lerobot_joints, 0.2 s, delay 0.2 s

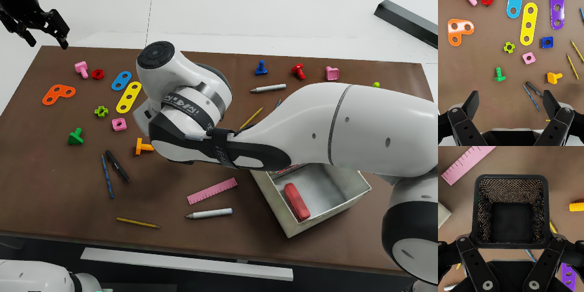R joints 17 20 41 -96 -19 113 -109, 404 105 160, 9 -3 -100, 12 99 -2, 76. L joints -1 -1 4 -92 -1 93 9, 558 464 340, 3 -1 -100, -7 -100 1, 87. Camera -8 -38 847, 51 6 -86, 9 -100 -2
{"right_j1.pos": 17.0, "right_j2.pos": 20.2, "right_j3.pos": 40.8, "right_j4.pos": -96.2, "right_j5.pos": -19.4, "right_j6.pos": 113.4, "right_j7.pos": -108.5, "right_grip.pos": 86, "left_j1.pos": -1.2, "left_j2.pos": -0.6, "left_j3.pos": 3.5, "left_j4.pos": -91.6, "left_j5.pos": -0.9, "left_j6.pos": 92.9, "left_j7.pos": 9.1, "left_grip.pos": 100}

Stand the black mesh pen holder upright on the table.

{"right_j1.pos": 13.7, "right_j2.pos": 37.4, "right_j3.pos": 40.4, "right_j4.pos": -74.4, "right_j5.pos": -10.0, "right_j6.pos": 95.5, "right_j7.pos": -122.1, "right_grip.pos": 40, "left_j1.pos": -1.2, "left_j2.pos": -0.6, "left_j3.pos": 3.5, "left_j4.pos": -91.6, "left_j5.pos": -0.9, "left_j6.pos": 92.9, "left_j7.pos": 9.1, "left_grip.pos": 100}
